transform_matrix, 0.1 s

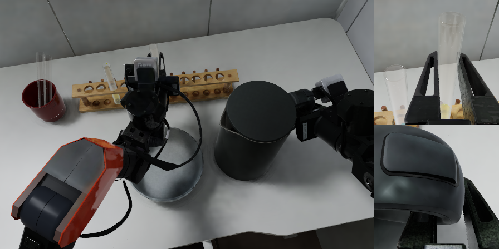R 390 -257 148, 82 18 -55, 21 -98 0, 20. L 534 35 186, 99 -17 -1, -17 -99 4, 16. Camera 88 33 756, 43 -7 -90, -15 -99 0
right matrix: 0.535 0.214 0.817 0.390 0.117 -0.977 0.179 -0.257 0.837 -0.001 -0.547 0.148; gripper: 0.020
left matrix: 0.011 -0.166 0.986 0.534 0.035 -0.985 -0.166 0.035 0.999 0.037 -0.005 0.186; gripper: 0.016

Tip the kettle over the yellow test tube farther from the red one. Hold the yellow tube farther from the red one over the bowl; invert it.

right matrix: 0.534 0.213 0.818 0.390 0.115 -0.977 0.179 -0.257 0.837 -0.002 -0.547 0.148; gripper: 0.000
left matrix: 0.012 -0.164 0.986 0.534 0.030 -0.986 -0.165 0.036 0.999 0.031 -0.007 0.220; gripper: 0.002
